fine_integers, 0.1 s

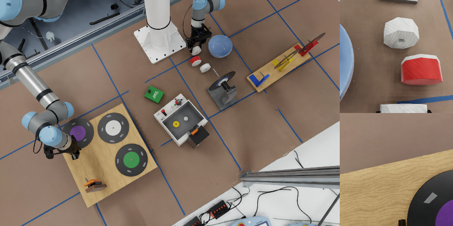R 415 -722 134, 3 0 -100, -97 22 -3, 0. L 188 156 35, 36 -21 -91, -8 -98 19, 63. Camera 787 -377 1445, -22 13 -97, 50 86 0
41452,-72202,13359,-19436,24376,-361,0,18790,15569,3506,28859,-704,5574,6340

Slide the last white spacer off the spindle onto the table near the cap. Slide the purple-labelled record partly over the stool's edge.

41459,-72210,13372,-19449,24360,-369,27,18739,15434,3514,28908,-726,5630,7567
